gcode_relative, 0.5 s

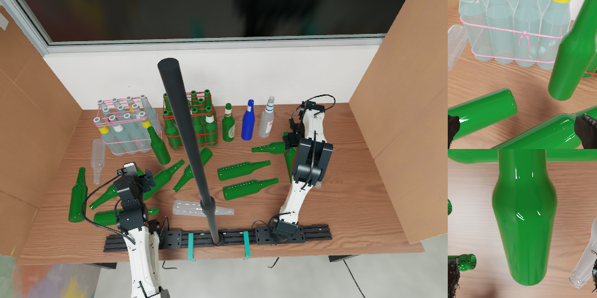R 348 -371 146, -3 0 -100, 7 -100 0, 92. L 215 319 212, 86 28 -43, 30 -95 -1, 90. Camera -200 -23 1008, 55 -1 -84, -4 -100 -1

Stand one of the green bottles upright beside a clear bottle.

T1 G91 G1 X-1.5 Y-1.7 Z-55.9 A0.1 B0.4 C0.5 S91.9
T2 G91 G1 X0.0 Y0.0 Z0.0 A0.0 B0.0 C0.0 S91.1
